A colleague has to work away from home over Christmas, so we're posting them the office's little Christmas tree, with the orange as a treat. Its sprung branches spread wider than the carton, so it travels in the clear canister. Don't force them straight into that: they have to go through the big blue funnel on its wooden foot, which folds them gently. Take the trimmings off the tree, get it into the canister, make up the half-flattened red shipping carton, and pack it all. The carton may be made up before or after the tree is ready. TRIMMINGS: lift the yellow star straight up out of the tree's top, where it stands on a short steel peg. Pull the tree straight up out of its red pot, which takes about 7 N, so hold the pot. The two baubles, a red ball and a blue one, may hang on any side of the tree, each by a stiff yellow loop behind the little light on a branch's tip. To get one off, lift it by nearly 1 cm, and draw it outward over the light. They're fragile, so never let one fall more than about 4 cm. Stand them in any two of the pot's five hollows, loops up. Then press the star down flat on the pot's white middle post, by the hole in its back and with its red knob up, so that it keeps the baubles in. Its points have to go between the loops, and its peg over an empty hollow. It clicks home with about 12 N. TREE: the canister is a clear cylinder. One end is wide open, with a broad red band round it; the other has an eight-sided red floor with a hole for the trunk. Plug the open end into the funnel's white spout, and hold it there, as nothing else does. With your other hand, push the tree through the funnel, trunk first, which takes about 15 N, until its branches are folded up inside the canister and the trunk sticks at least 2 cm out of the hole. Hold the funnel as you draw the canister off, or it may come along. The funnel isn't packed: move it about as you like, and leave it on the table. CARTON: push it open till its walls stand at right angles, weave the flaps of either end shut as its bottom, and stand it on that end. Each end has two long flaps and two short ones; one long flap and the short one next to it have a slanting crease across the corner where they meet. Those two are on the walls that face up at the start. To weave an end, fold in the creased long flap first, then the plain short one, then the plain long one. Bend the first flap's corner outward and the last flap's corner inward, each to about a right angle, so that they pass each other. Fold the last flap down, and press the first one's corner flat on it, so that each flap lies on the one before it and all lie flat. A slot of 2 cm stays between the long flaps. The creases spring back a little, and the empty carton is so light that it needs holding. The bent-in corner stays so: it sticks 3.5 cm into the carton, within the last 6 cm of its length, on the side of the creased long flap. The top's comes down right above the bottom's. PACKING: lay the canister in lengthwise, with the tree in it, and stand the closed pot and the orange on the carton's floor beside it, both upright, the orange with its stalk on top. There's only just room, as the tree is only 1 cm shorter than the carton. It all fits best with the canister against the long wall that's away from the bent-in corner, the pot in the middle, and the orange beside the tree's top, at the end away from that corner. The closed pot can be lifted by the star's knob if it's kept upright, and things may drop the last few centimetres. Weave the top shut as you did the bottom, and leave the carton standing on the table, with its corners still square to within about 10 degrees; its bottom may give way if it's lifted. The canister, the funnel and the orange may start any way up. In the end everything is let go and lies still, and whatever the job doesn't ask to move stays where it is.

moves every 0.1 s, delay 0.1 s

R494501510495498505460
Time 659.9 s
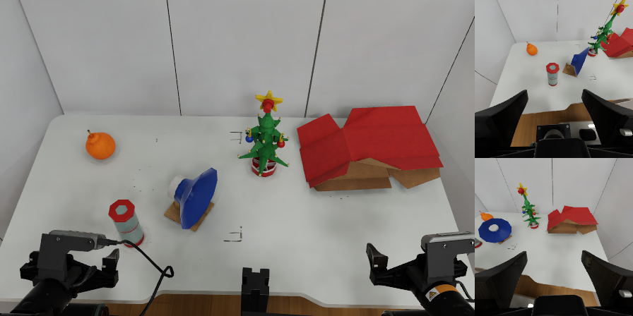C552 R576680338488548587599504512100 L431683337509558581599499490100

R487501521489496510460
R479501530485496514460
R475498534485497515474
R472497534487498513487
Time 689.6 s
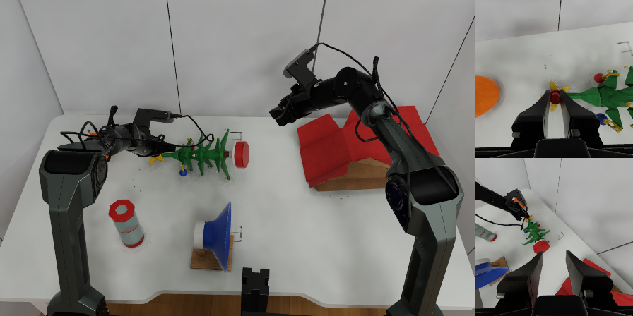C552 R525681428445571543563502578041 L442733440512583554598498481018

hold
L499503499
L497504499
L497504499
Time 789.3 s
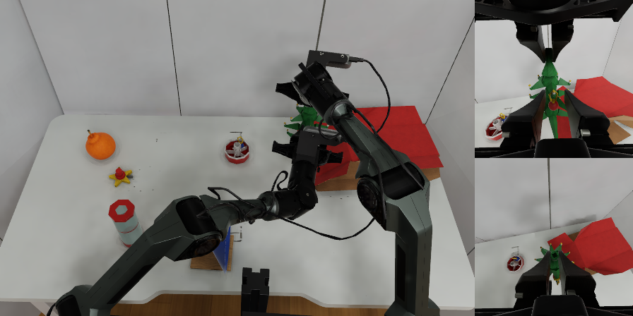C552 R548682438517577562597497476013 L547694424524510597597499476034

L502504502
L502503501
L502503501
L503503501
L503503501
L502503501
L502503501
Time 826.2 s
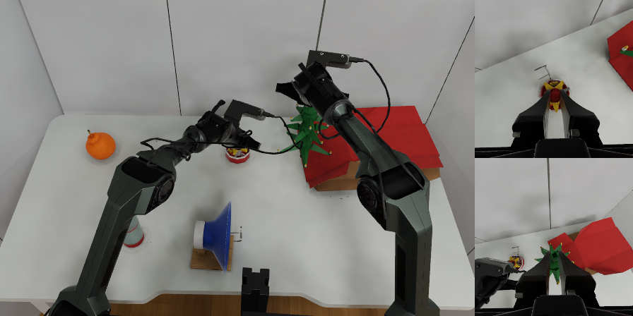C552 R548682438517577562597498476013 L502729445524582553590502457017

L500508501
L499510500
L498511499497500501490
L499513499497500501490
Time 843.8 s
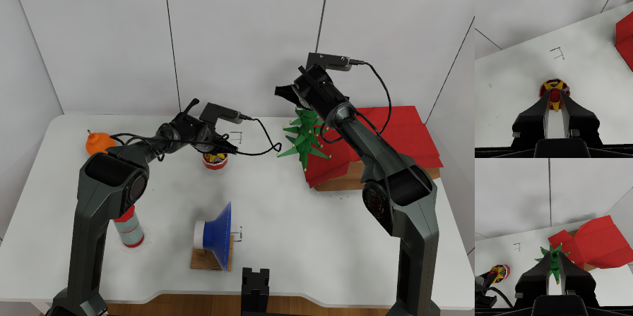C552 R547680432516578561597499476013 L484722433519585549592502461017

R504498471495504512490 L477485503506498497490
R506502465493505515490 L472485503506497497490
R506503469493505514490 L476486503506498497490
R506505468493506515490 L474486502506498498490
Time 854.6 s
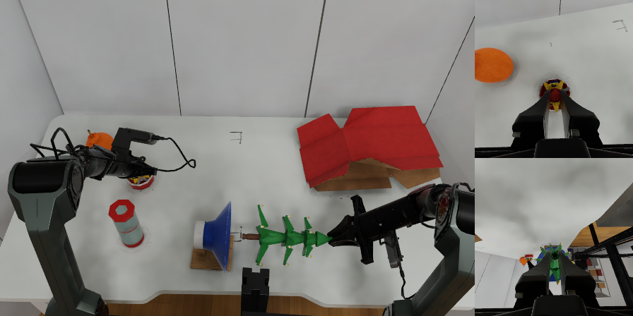C552 R555724361429571501496497400013 L433730421514582555597499476017

L494499502501498501507
L494499502
L494499502
L495499502
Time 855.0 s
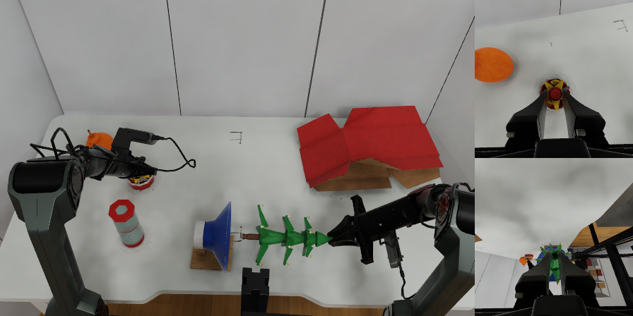C552 R555724361429571501496497400013 L433730421514582555597499476026

L495499502
L495499502
L495492500
L495484498
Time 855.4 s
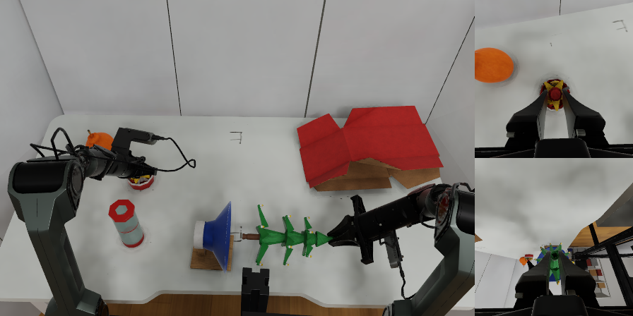C552 R555724361429571501496497400013 L433730421514582555597500476026

L495478494501498501540
L496477490501498501540
L498478478501497501540
L499481467500496500528
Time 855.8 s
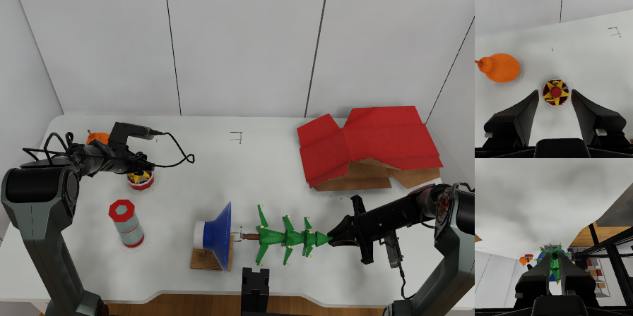C552 R555724361429571501496497400013 L432724420513581557597501476060

L501483462500496500515
L504477457503496500505
L505471452505496500500
L504471453507497499500
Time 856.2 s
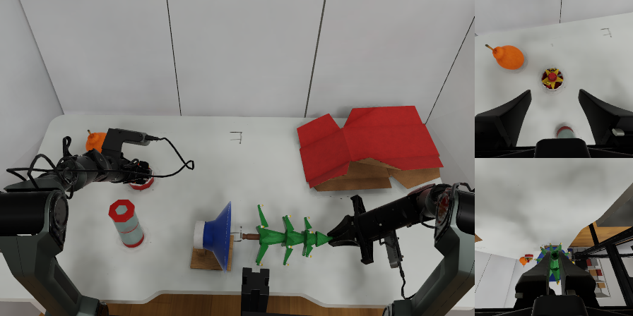C552 R555724361429571501496497400013 L432716409511581558598501481087

L503474458508497499500
L503479462508497499500
L502484462508497499500
L501487464508497499500
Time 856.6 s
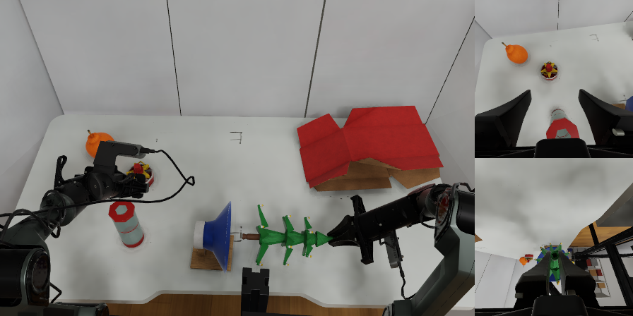C552 R555724361429571501496497400013 L434705392509575566599502484087

L501490469508497498500
L500492479506498498500
L500497483506498499500
L500499485505498499500
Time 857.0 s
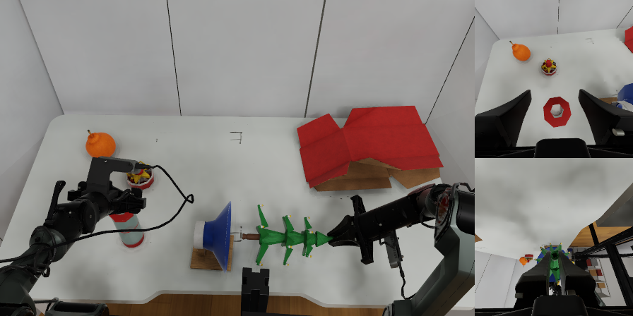C552 R555724361429571501496497400013 L434702382509569571599502486087

L500502486505498498500
L500500489505498499500
L500499492505498499500
L501501497503498499500
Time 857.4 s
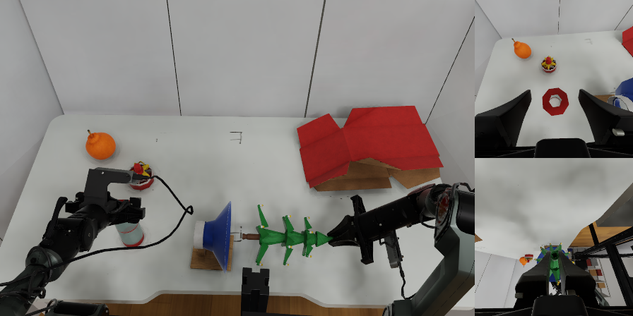C552 R555724361429571501496497400013 L434702378508567573599501488087

L501505501
L502506503501499499500
L503507503
L503505502
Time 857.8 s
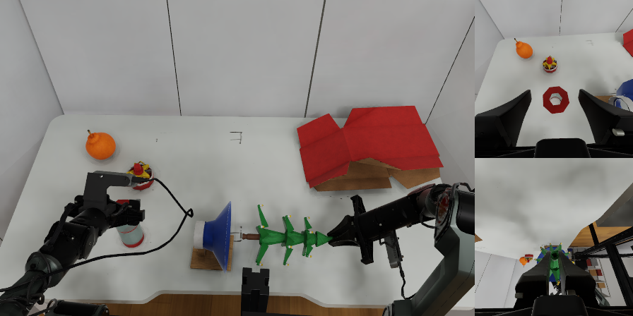C552 R555724361429571501496497400013 L433703377507566575600501490087

L502504502
L502503502
L503502502
L503502501
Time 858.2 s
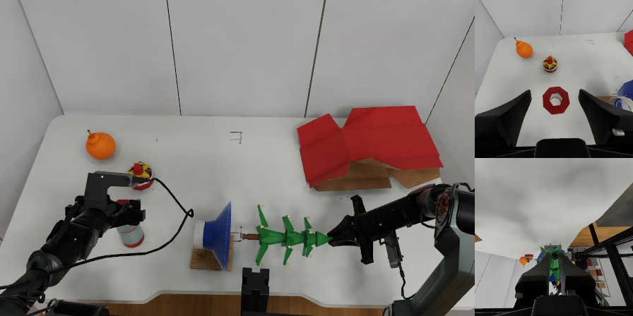C552 R555724361429571501496497400013 L433703377506566575600501491087

L503502501
L502502501
L502502501
L502503501
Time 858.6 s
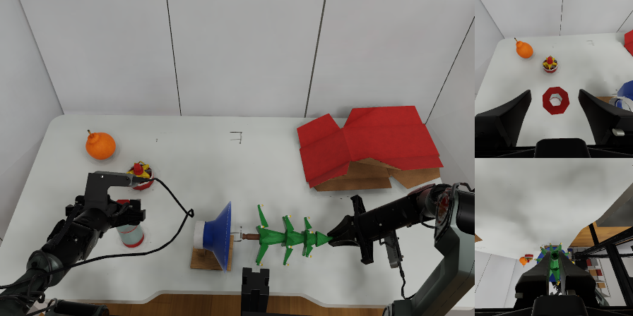C552 R555724361429571501496497400013 L433703377506566575600501491087

L502503501
L502502501
L502502501
L502502501
L502508501
L503514501500502499500
L501518501
L499519501500500499500
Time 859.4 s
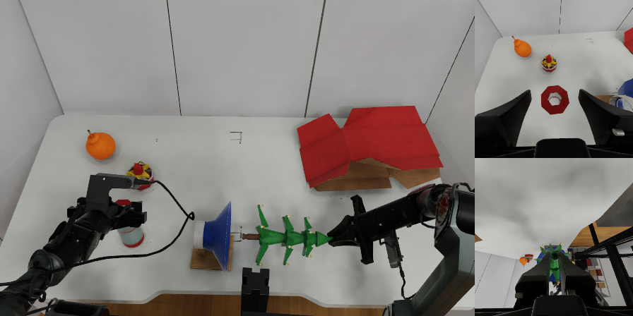C552 R555724361429571501496497400013 L434706377507566574599500490087

L499518502
L501518502
L502516502
L501513502
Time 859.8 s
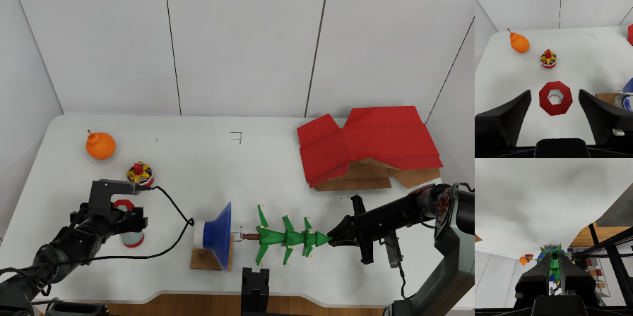C552 R555724361429571501496497400013 L434712377508567573599500489087

L500511502
L500508501
L500507501
L500509501
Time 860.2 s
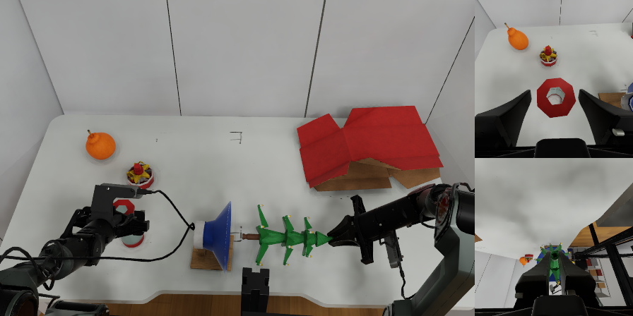C552 R555724361429571501496497400013 L434716377508568573599500490087

L501510500
L501508500
L501505500502500500460
L500502501502500500460
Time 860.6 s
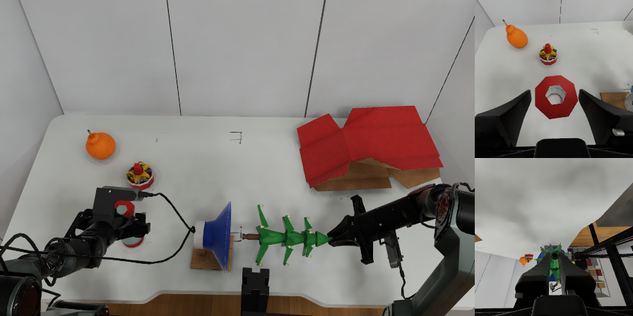C552 R555724361429571501496497400013 L434718377508568573599500490087

L500502500501500500460
L500502500501500500460
L500502500501500500460
L500501500501500500460
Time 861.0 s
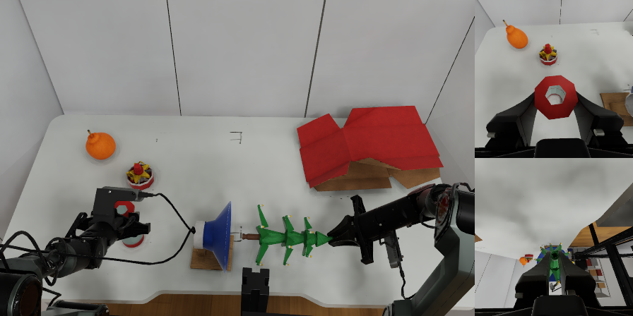C552 R555724361429571501496497400013 L434718377508567574599500490056

hold
hold
hold
hold
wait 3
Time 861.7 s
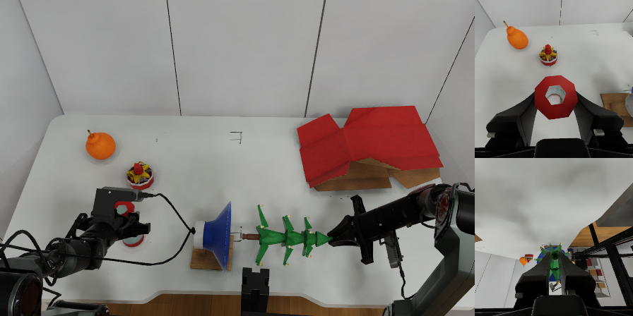C552 R555724361429571501496497400013 L434718377508566574600500490056

hold
hold
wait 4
L500494499
L500487499
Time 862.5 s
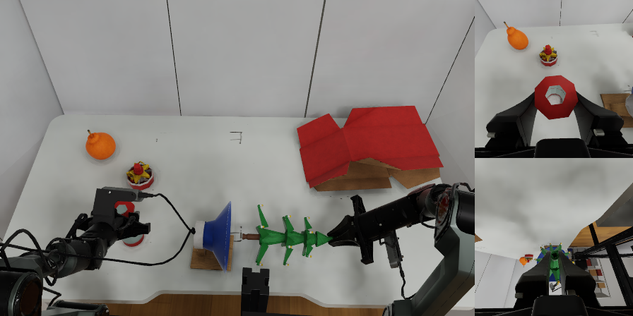C552 R555724361429571501496497400013 L434718377508566575600500490056

L499482500498497498490
L498476504498495495490
L498476508497491490490
L497479509496487486490
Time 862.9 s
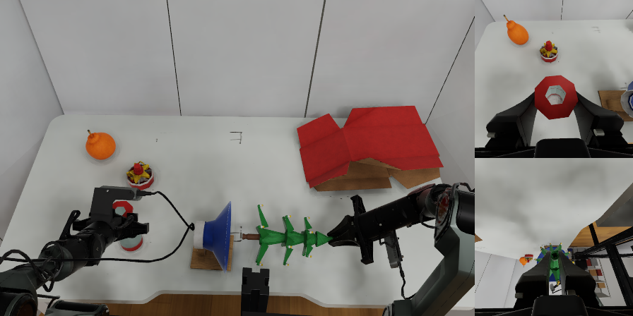C552 R555724361429571501496497400013 L434716375507571570600497493056

L497483508494485483490
L498486506493484482490
L499488505493485481490
L500490504492486482490
